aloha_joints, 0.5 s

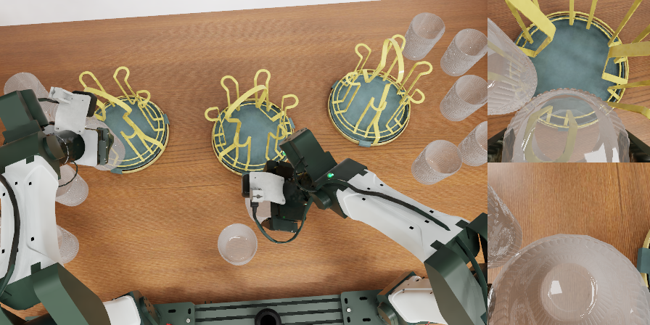R joints 33 88 44 -24 -29 -49, 221 -8 79, 3 59 -81, 100 -4 1, 93. L joints 20 86 64 -41 18 28, 353 324 163, 52 -14 -84, -21 -98 3, 68. Camera 15 32 903, 34 0 -94, -6 -100 -2
[0.351, 1.499, 1.118, -0.716, 0.308, 0.491, 0.73, 0.573, 1.534, 0.774, -0.413, -0.506, -0.847, 0.99]

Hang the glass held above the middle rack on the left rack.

[0.370, 1.527, 1.094, -0.681, 0.313, 0.492, 0.29, 0.577, 1.544, 0.771, -0.403, -0.491, -0.836, 1.00]
